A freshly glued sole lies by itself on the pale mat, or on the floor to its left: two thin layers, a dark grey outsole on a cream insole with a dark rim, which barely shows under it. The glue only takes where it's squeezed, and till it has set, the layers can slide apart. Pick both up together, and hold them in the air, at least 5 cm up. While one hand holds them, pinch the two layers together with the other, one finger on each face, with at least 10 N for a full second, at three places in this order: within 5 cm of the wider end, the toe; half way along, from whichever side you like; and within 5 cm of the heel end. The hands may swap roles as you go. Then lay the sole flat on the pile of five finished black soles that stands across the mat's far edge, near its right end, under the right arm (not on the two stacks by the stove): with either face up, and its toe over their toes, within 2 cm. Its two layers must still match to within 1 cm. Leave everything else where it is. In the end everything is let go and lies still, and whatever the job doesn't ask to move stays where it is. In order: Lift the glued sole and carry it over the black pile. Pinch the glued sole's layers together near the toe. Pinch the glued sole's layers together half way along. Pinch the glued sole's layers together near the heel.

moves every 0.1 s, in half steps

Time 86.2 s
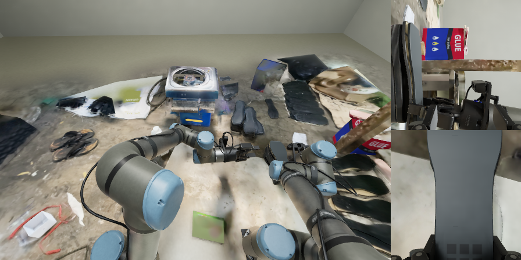C550 R620708351501598519600500495063 L578677364599500514500400500066

R500514498477500502490
R500512498477500502490
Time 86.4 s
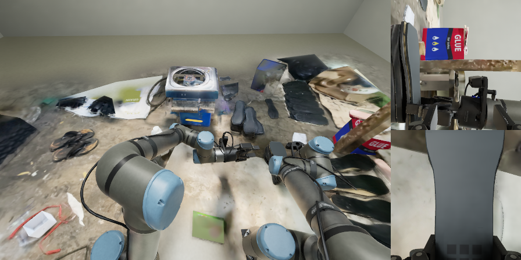C550 R620709351501599512600500495063 L578677364599500514500400500066

R500512498477500502490
R498512498478500500490
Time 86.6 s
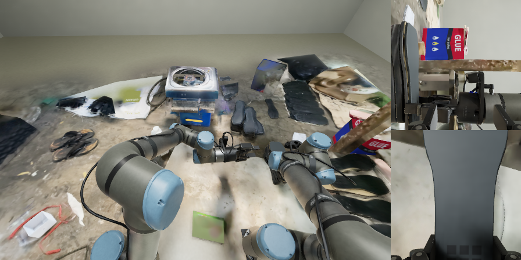C550 R620710351500600505600500495063 L578677364599500514500400500066

R498506498486500500517
R498502500494500499517
